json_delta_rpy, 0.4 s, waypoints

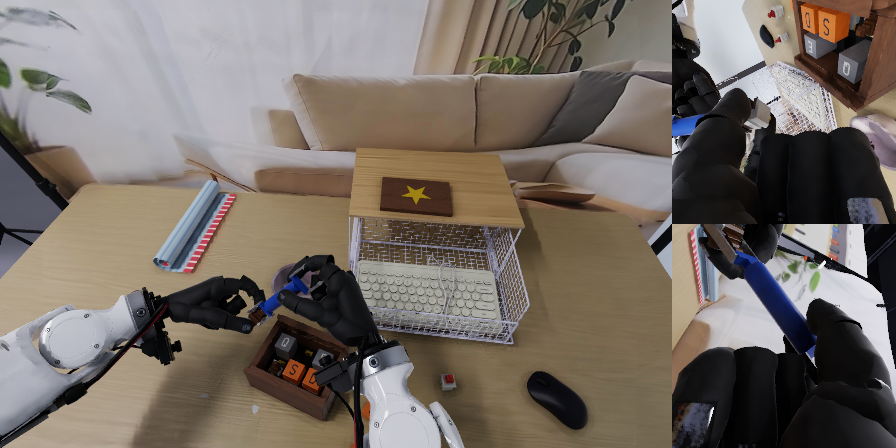R 398 50 285, 20 92 34, -98 17 11, 15, tips 5 -130 205, 14 -147 192, -20 -127 106, -7 -125 94, 13 -116 90. L 400 115 190, -39 -92 -1, 88 -37 -30, 18, tips -12 138 205, 4 161 197, -19 130 106, -5 129 94, 12 123 88. Camera 93 -24 719, 70 1 -72, 1 -100 -1

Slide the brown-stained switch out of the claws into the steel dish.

{"right": {"position": {"x": 0.0, "y": 0.0, "z": -0.2}, "rotation": {"roll": 0.1, "pitch": 0.0, "yaw": 0.0}, "grip": 0.00, "thumb": {"thumb_x": -0.3, "thumb_y": 0.3, "thumb_z": 0.2}, "index": {"index_x": 0.0, "index_y": -0.2, "index_z": 0.2}, "ring": {"ring_x": -0.1, "ring_y": -0.1, "ring_z": -0.1}}, "left": {"position": {"x": 12.6, "y": -5.5, "z": -5.5}, "rotation": {"roll": 0.1, "pitch": 0.0, "yaw": 0.0}, "grip": 0.00, "thumb": {"thumb_x": -0.1, "thumb_y": 0.1, "thumb_z": 0.0}}}
